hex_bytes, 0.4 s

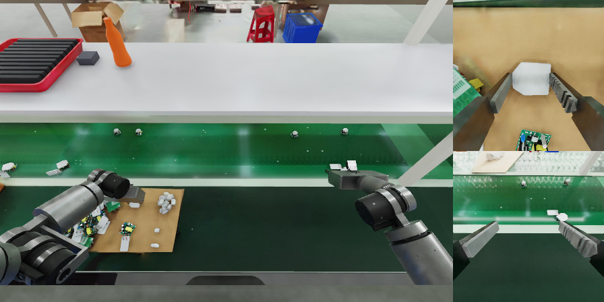R 418 665 453, 0 68 73, 100 0 0, 77. L -397 859 427, 2 98 21, 100 -1 -6, 45. Base. Camera 881, 0 77 64, 100 0 0

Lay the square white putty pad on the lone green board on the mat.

80080080080080080001C82080A6B280080080076E800800800
